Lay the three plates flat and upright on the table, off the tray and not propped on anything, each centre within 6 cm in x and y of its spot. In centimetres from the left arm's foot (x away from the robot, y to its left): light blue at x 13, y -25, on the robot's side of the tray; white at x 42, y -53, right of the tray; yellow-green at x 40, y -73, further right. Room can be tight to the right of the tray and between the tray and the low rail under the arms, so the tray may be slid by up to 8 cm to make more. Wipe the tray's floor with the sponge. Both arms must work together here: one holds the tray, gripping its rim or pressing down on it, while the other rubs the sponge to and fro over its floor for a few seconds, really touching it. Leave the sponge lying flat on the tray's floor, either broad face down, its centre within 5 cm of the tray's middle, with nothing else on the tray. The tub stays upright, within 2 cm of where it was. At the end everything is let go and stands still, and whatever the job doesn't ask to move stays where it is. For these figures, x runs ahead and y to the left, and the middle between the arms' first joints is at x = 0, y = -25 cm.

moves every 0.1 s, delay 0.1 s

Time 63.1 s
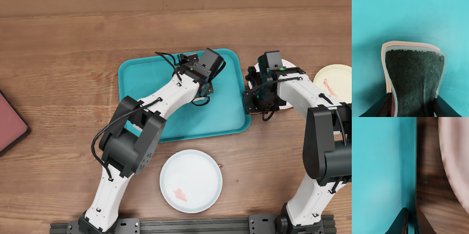C571 R550727336481598504598518512008 L509727356502592539597489521034

L514511484495501499500
L493511479495501498500
L472512474495501499500
L458510468493501500500
L460511470491501502500
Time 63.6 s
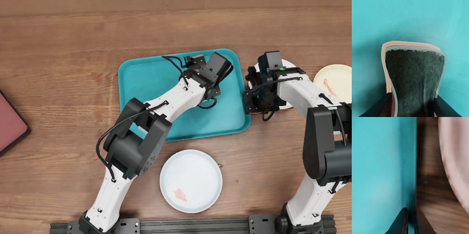C571 R550727336481598504598518512008 L514727354507591542597484520034

L452513472491500504500
L447513474493499504500
L445512474494499505500
L440514474494498506500
L438514474494498507500
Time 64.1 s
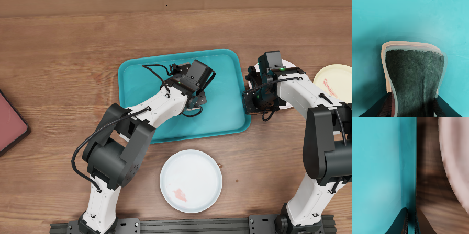C571 R550727336481598504598518512008 L504727347511591539597481517034

L440514475494497507500
L438514475494497508500
L436514472494497507500
L443513475494497508500
L443514475494497508500
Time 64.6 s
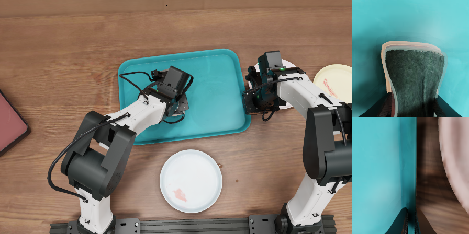C571 R550727336481598504598518512008 L491727342512591539596480517034

L444513474494497507500
L462513483494497507500
L484513495494497508500
L505513505495497507500
L516511513497497506500
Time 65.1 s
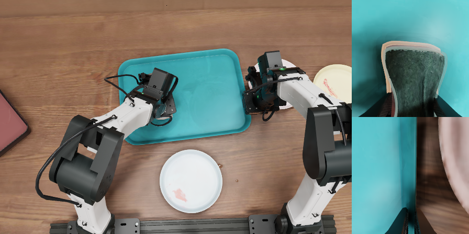C571 R550727336481598504598518512008 L483728340509593536597483518034

L520508515499497503500
L527505516
R496501499 L530506513
R494501498499496502493 L530505511498499498500
R492501498499496502493 L528506507498500497500
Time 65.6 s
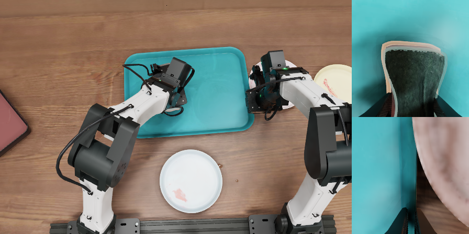C571 R553727337484599505599515507008 L490728348501593536597491521034

R491501498499496503493 L521506502497500498500
R492500498499496502493 L517506500497500498500
R492501498499496502493 L516507500497500498500
R492500499500496502493 L513507499497500499500
R492500500500496502493 L511506498497500499500
